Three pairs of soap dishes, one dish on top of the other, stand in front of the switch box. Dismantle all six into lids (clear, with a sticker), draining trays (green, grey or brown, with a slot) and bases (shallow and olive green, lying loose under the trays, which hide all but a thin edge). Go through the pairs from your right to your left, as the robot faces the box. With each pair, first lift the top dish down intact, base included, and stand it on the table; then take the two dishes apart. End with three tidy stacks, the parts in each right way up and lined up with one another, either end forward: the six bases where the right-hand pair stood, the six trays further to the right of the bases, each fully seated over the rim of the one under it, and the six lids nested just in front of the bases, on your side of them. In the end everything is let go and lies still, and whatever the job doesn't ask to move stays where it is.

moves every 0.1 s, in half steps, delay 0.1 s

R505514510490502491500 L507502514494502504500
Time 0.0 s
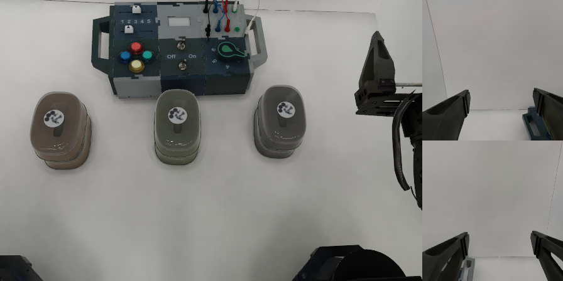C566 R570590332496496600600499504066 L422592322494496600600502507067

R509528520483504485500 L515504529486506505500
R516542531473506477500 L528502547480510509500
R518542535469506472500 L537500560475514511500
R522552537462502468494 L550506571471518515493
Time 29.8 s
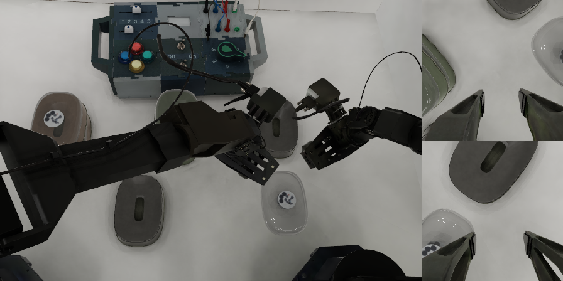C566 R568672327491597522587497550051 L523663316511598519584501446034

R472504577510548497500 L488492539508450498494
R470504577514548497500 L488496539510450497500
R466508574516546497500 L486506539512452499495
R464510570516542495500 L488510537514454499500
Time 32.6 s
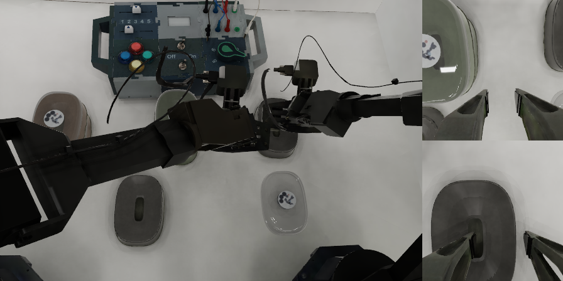C566 R560685345509594534600492496051 L518664326500594533600502496026

R502506496
R502502496
R502500496
R502502496
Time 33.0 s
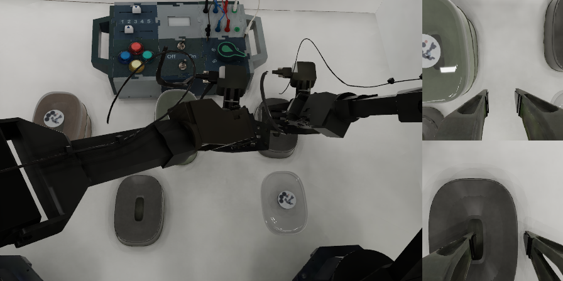C566 R560686345509594534600491496051 L518664326500594533600502496026

R502512496
R502522496
R502520494498500500478
R502512494498498498478
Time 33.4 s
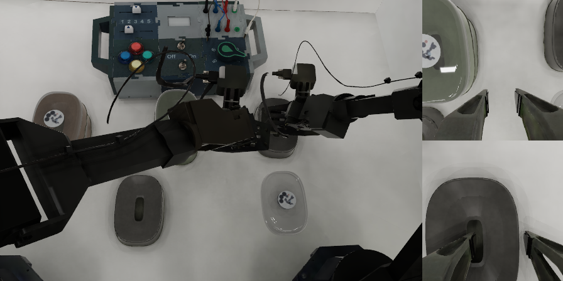C566 R560688345509594534600492495042 L518664326500594533600502496026

R502504496498500498487
R502504496498500500491
R502478498498500500491
R500454500498500500491
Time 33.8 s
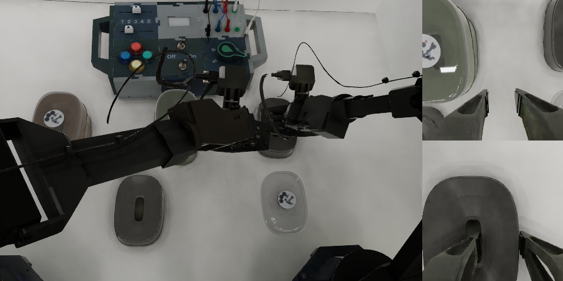C566 R560688344510594532600491497038 L518664326500594533600502496026

R506446508502530500490
R509448516504560502490
R513466513504580500490
R520482507504590500490
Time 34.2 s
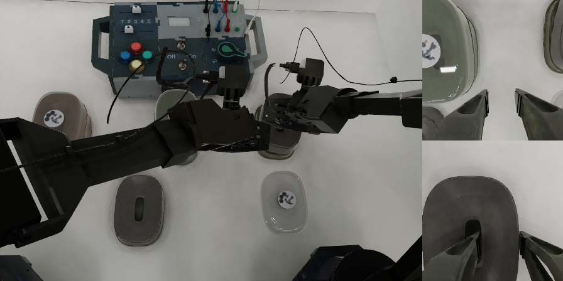C566 R563682344519594527594490467038 L518664326500594533600502496026

R522488507504592498490
R524492505502594498490
R524492505502594498490
R522494505500594500490
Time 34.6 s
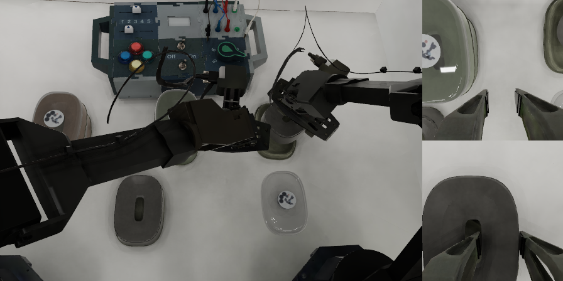C566 R567681344533594513559490420038 L518664326500594533600502496026

R524494507500596500490
R530494508500598500490
R532494506500598500490
R532494506500598500490
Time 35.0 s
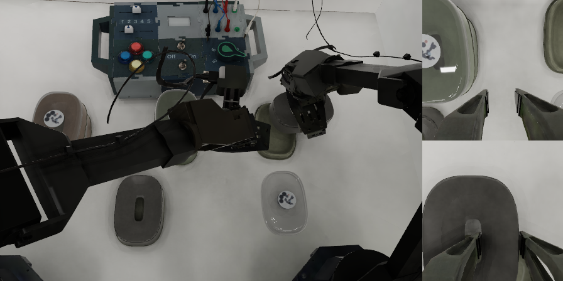C566 R570681344535593492503490401038 L518664326500594533600502496026

R530494506500598500490
R530494506500598500490
R528494505500598500490
R528496505500598500490
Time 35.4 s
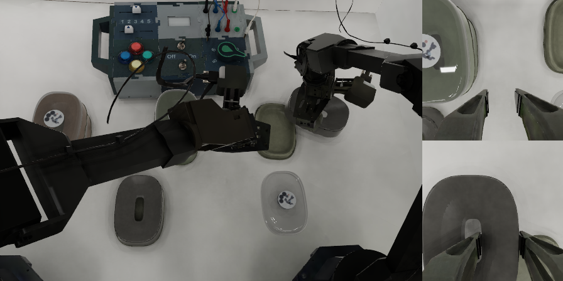C566 R574681344525593474445491417038 L518664326500594533600502496026

R528496507500598502490 L523486519
R528498507500598502490 L544472540
R528500507500596502490 L580480572
R526502507500594502490 L605496594
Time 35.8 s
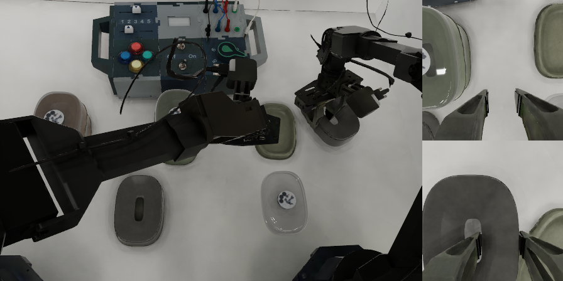C566 R578681345506593464407491463038 L527662331500594534600502495026

R520512501500568502490 L601536597
R512524497502546502490 L585566591
R506518498502522500490 L547582561
R502506496500510500490 L516582533
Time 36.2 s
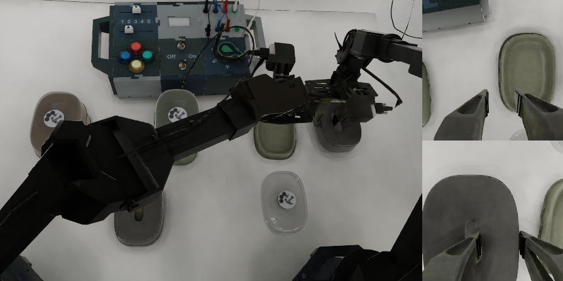C566 R580685345494594465400492495038 L542674344498595533600503495026

R504500496 L503546518
R504498496 L499512516
R504498496 L497490516
R504498494 L497488514
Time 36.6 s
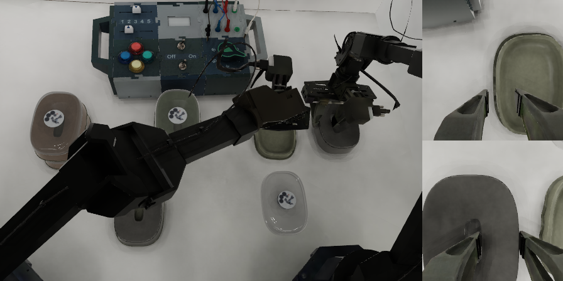C566 R580685345494594465400492495038 L543681345499595532600503494026

R504498496 L497486514
R504496498 L497486514
R502496500 L497486512
L498490508
L502490504
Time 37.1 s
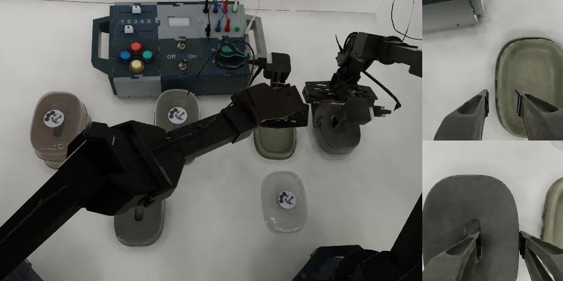C566 R580685345493593464400492496038 L542681346499594533600503496026

L502490502
L502490502
L502490502
L502492502
L502492502
L502492502
hold
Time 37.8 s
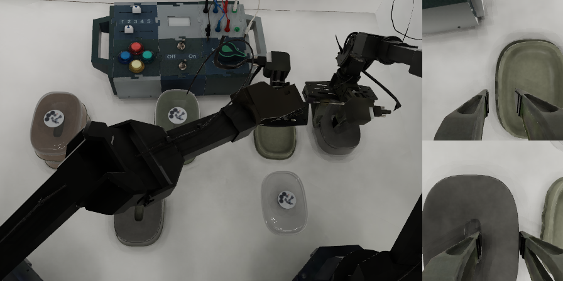C566 R580685345493593464400492497038 L542680346499594533600502496026

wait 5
R502506500
R502514500
R502518500
R500520498
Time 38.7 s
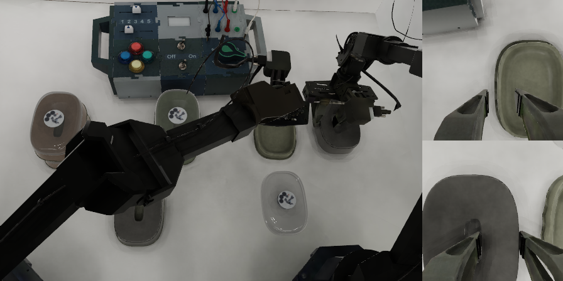C566 R580685345493594466400492497038 L542680346499594533600502496026

R498522494
R498524494
R498522492496500502514
R498518492496500502510
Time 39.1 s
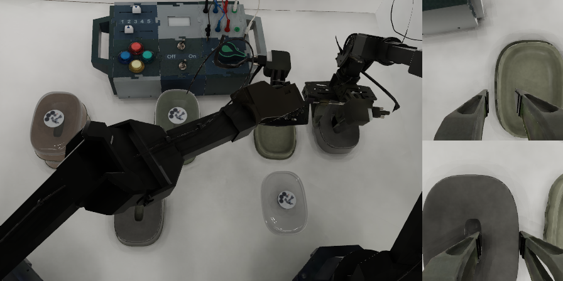C566 R580687346493594466400492497040 L542680346499594533600502496026

R498516494496500502506
R498516492
R498514492
R500510494
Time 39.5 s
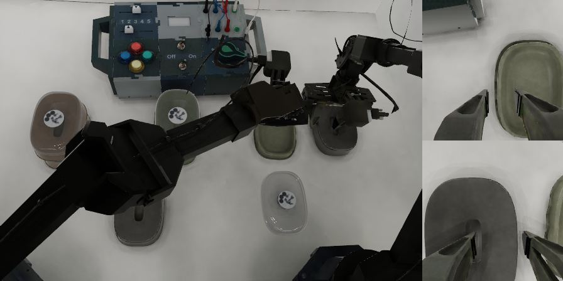C566 R580688345493593465400491497047 L542680346499594533600502496026

R500506496
hold
hold
hold
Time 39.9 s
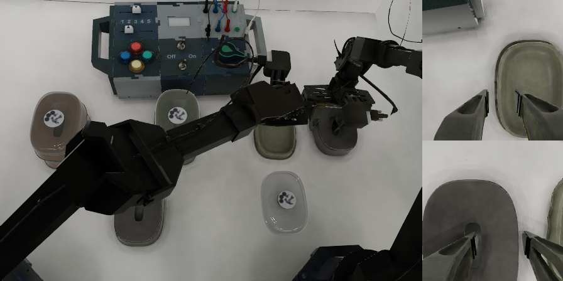C566 R580689344493593465400491497047 L542680346499594533600502496026

hold
R500466504 L490466497
R502430508 L484432493
R478420497504476498500 L439422475500498500500
R455428488506454498500 L396438459
R420450466504424500500 L366462449
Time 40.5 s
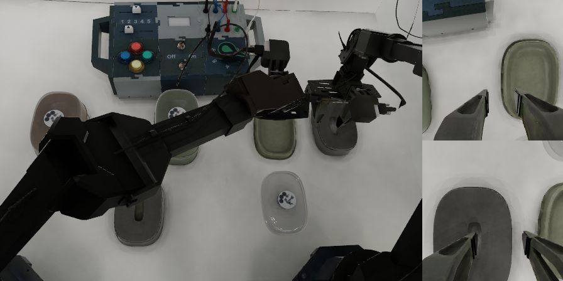C566 R579679342496593463401491487047 L535667343500594534600501496026

R396466453504408500500 L353480444498498502500
R389476448504400498500 L347500440
R391482448504398498500 L345510438498496504500
R393486448504398500500 L345514436
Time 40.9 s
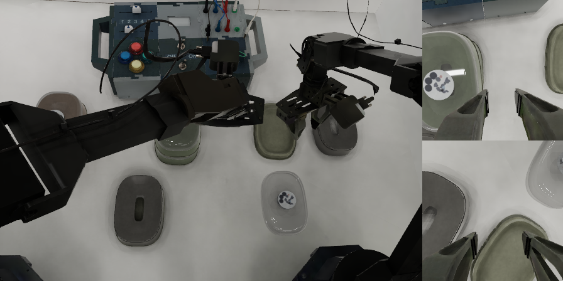C566 R560676333517593467426490434047 L509661334501594534600500498026

R393488448504400500500 L345516436
R393490448504400500500 L343520434496498504500
R391490448504398500500 L341524434496498506500
R391492448504398502500 L343528434496498506500
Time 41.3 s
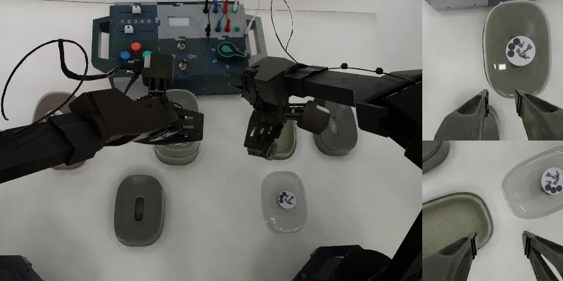C566 R542675323532593482478489403047 L483660324501594535600499500026

R391492448504398502500 L343532432494500506500
R391492448504400502500 L345540430494500506500
R387492446504400502500 L346546428494498506500
R387492446504400502500 L356560428492498506500
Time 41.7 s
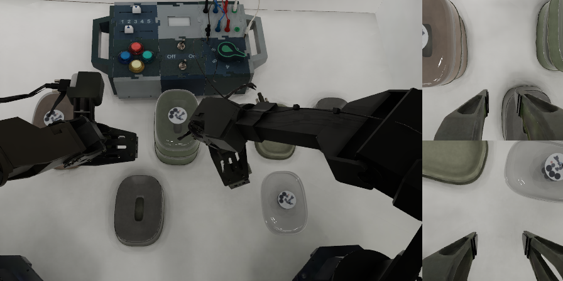C566 R523675314536593504539489409047 L457661315501593536600499501026

R387496446504398502500 L363572431492496506500
R387496446504398502500 L403580445490496503500
R385500446502398502500 L440582457490498503500
R385502446502402502500 L474562465488502503500
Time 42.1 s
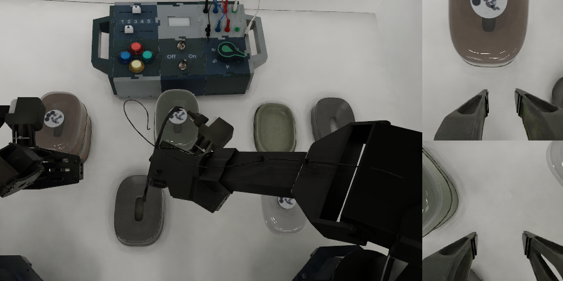C566 R505675304527593524586488450047 L439670309499593537600500504026

R383504448502404504500 L490542469488504503500
R404506459504424504500 L491532472488502503500
R424508468504444504500 L491530474488500503500
R451504483502468504500 L491530474488500503500
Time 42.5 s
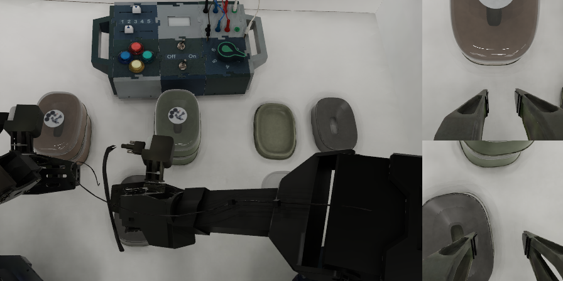C566 R491677297513594533599489495047 L439671309500593538600500502026

R468498492502484504500 L491530472486500503500
R480496497502494504500 L495520480490500501500
R484496497 L497512488
R484496497 L498506494
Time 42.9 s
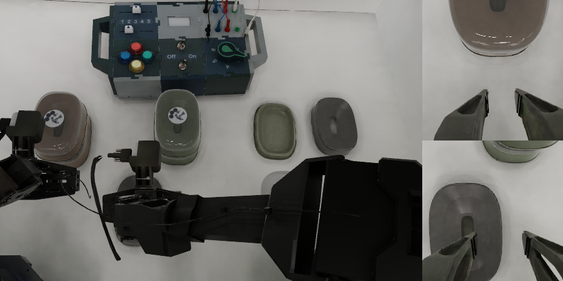C566 R489678296511594533599489500047 L438675306499594533600501502026

R484496497 L500502496
R486496497
R492498496
R496500498
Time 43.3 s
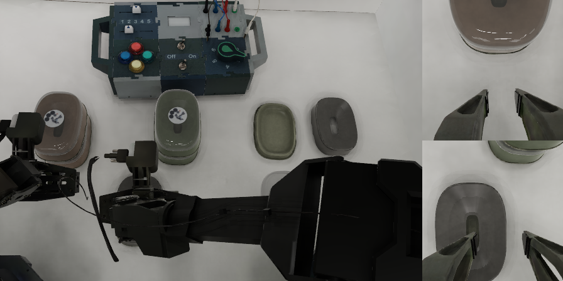C566 R487677296509594534599490502047 L438675305499595532600501502026

hold
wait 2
R498518500
R496536500
R496546500
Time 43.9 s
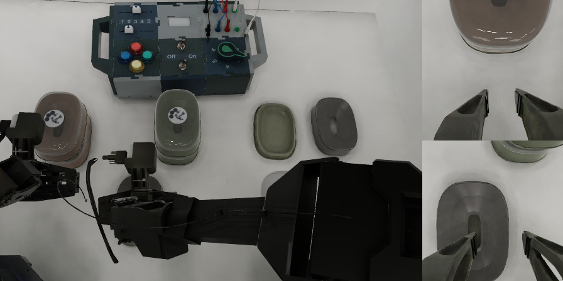C566 R487680296509594534599490502047 L438675305498595532600501502026

R498544500
R498528500
R500512500
hold
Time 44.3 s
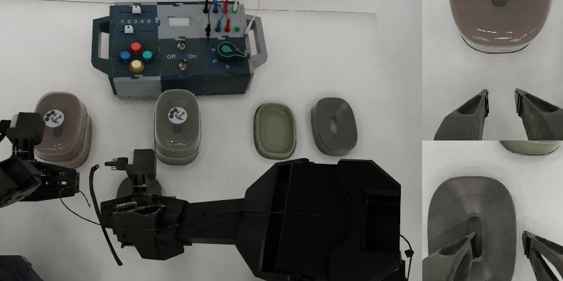C566 R486686296509594534599490503047 L438675305498595532600501502026

hold
hold
R500500500
R502512500
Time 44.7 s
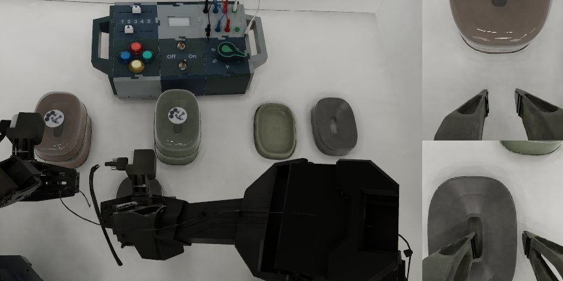C566 R486686296509594534599490502047 L438675305498595532600501502026

R500522500
R500518500500502500481
R502510500500502500481
R500502500500500500489
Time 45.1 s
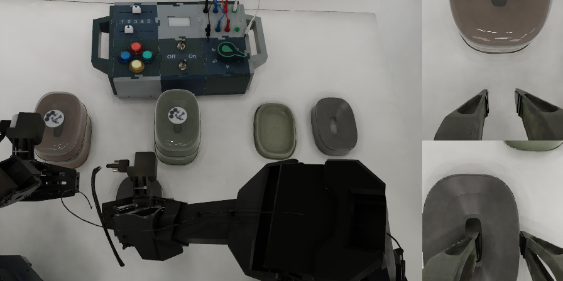C566 R486688296509594534600490501038 L438675305498595532600501502026

R500502500500500500491
R498476500500500500491
R496452502500500500491
R496406504500510500490
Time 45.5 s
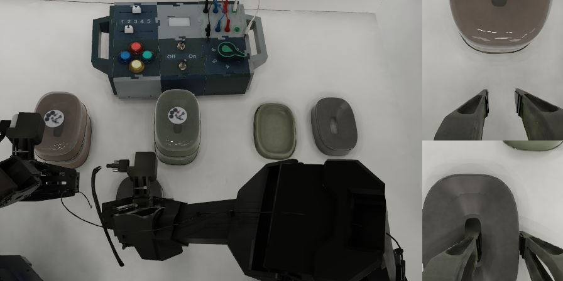C566 R487687296510593534599489501038 L438675305498595532600501502026

R494368508500522504490
R521356517500542504490
R548360531500558504490
R584404546500578502490 L522488499
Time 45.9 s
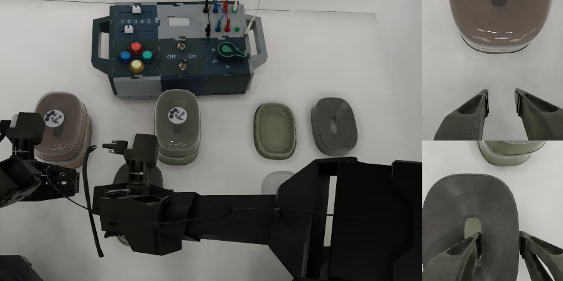C566 R491663298519593531596489475038 L438675305498595532600501502026

R607446558500590502490 L546474498
R617478560500594502490 L589480483
R621490558500594500490 L618492472
R617494556500594500490 L632508467502506502500
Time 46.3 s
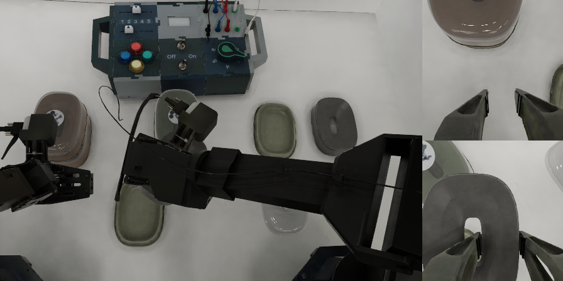C566 R507659307530593519572491431038 L450673302498595532600500505026

R617494554498594500490 L628522469502506504500
R617494554498594500490 L589536479502506502500
R617494556498596500490 L551544487502506502500
R615498552498596500490 L520530497
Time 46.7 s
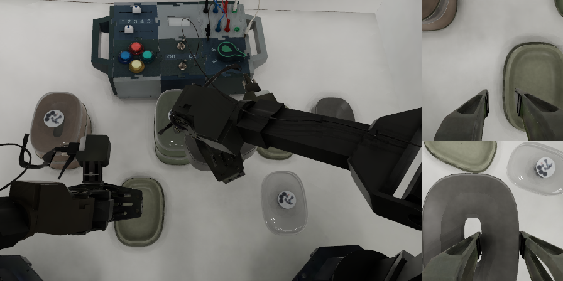C566 R526659317536593500522491403038 L466678297497594533600501504026

R615498552498596500490 L510512501
R613498552498594500490 L508502502
R609498554498594502490 L506500502
R609500554498594502490 L506500502
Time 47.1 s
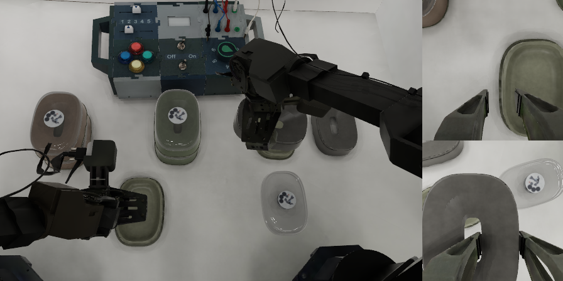C566 R546659327530593480464491407038 L467680297498594533600502502026

R609500556498596500490 L506500504
R609500556498596500490 L504498502
R607500556498594502490
R603510553498592502490
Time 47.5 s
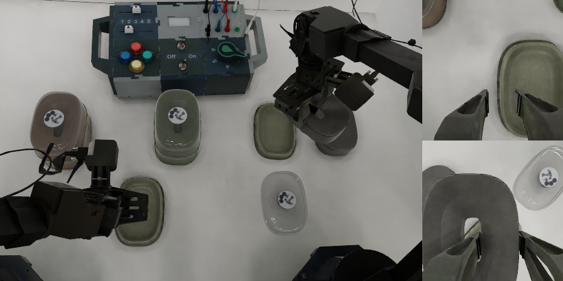C566 R564659337514593467419492442038 L467680297498594533600502502026

R601522551498590502490
R578562542498574502490
R558594531500560502490
R529594516500538502490
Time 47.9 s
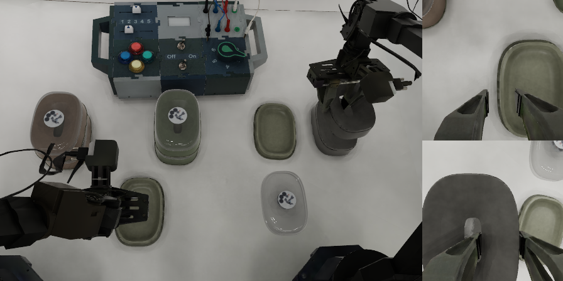C566 R579669345498593464401492487038 L467680297498594533600502502026

R512576505500522502490
R504542498500512502490
R502516496500506502490
R504504494
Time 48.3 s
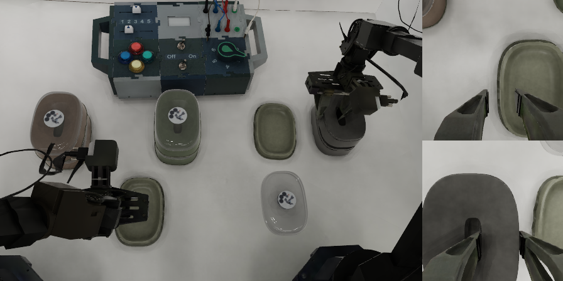C566 R580678347494594466400492495038 L467680297498594533600502502026

R504502492
R505502490
R504500492
R504500492
R502500494
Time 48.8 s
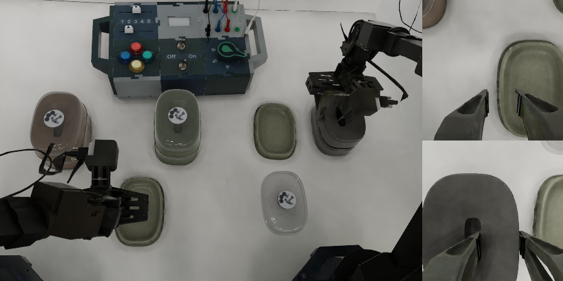C566 R580678346493594465400492496038 L467680297498594533600502502026

hold
hold
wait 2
R500506500 L504520498
R500514502 L508540494
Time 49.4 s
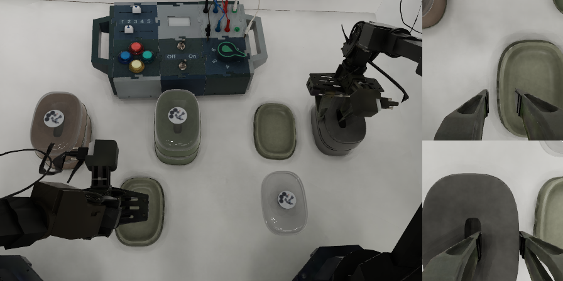C566 R580679346493593465400491496038 L468681297498594534600501504026

R500512502 L506550492
R500508502 L502550496500506502500
R500504502 L500534498500506502500
R500504502 L500518498500508502500
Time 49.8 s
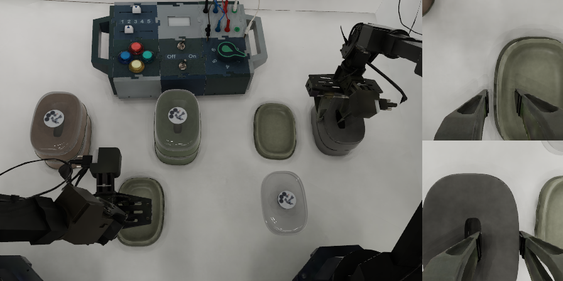C566 R580680346493593465400491496038 L469688297498594534600500503026

L498508498
R500504502 L498504498
L496504496
L496504496
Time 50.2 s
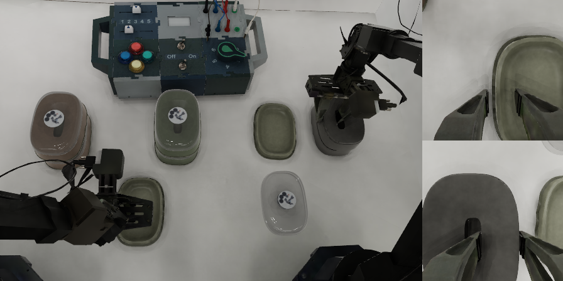C566 R580680346493593465400491496038 L469688297499594535600500501026

R500506500 L496504498498498502474
R500510500 L496504498498498502474
R500510502 L498502500500500502488
R500510500 L498502500500500500495
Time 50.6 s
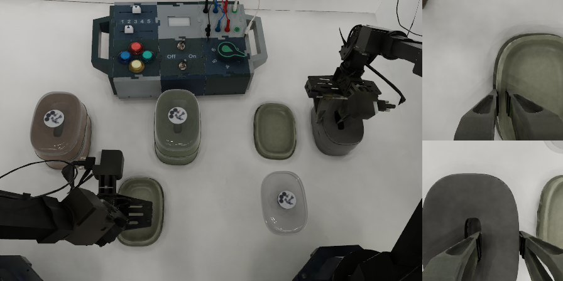C566 R580682346493593465400491496038 L469689296498594534600501501006

R500508500500500500514 L500478502500500500495
R500504502500500500510 L502454502500500500495
R500502500500500500506 L513412513
L515424511500494496495
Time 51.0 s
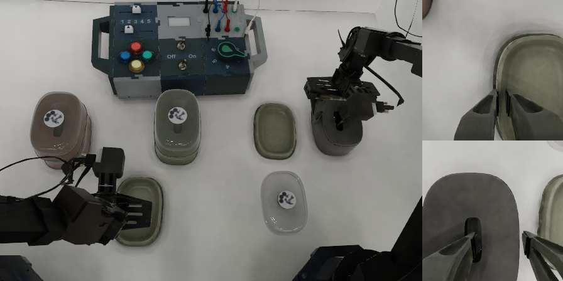C566 R580682346493593465400491496047 L469682297497594534600504497006

L525402513500492496495
L550386531498494496495
L578370548500496494495
L605402566500496494495
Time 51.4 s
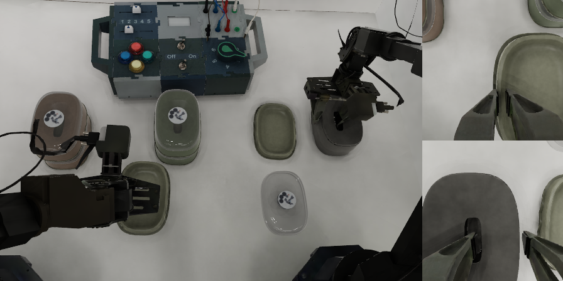C566 R580682346493593465400491496047 L476665301497594533600504499006

L624432581
L635464591500502496495
L641478595
L645482600
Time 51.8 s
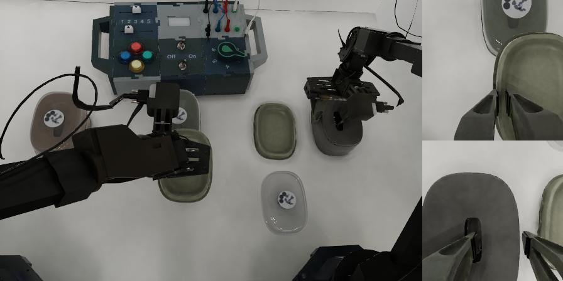C566 R580683346493593465400491496047 L498657315497594533600503499006

L643482598502502496495
L643480600502504496495
L643478600502504496495
L637496597502504496495
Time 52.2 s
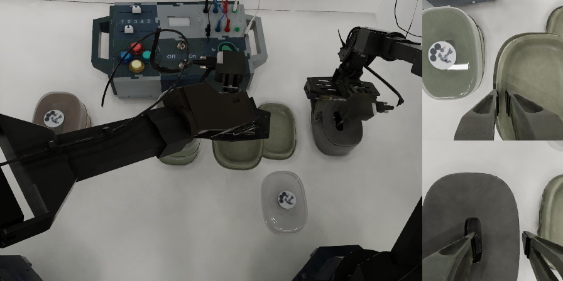C566 R580683346493593465400491496047 L522658332497595532600504497006

L633514595502502494495
L604552576504502494495
L579580560504502494495
L542584536504502494495
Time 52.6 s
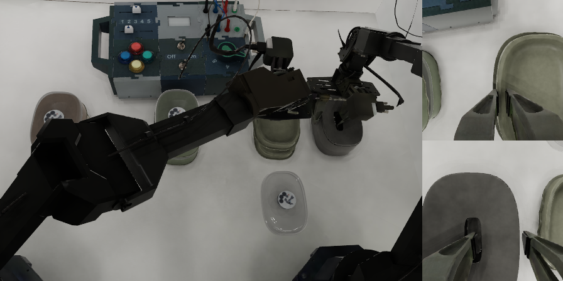C566 R580683346493593465400491496047 L541671344497595531600505496006

L517572517504502492495
L509528513506500492495
L505496512504500494495
L505480512504500494495
